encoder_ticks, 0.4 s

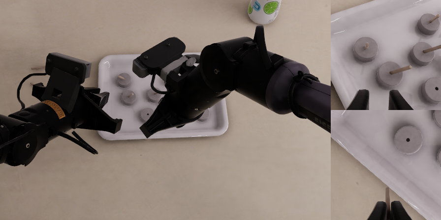R joints 41 109 -69 21 44 -18, 270 -8 103, 6 34 -94, 69 -69 -21, 3. L joints -36 89 -30 -18 -13 9, 309 116 91, 64 -37 -67, -42 -90 10, 16. Camera 6 -1 696, 42 -1 -91, 4 -100 3
2512,3287,1264,2292,2550,1845,3,1636,3063,1705,1842,1901,2150,16

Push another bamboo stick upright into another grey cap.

2600,3291,1343,2108,2304,2005,0,1772,3099,1618,1886,2039,1997,17
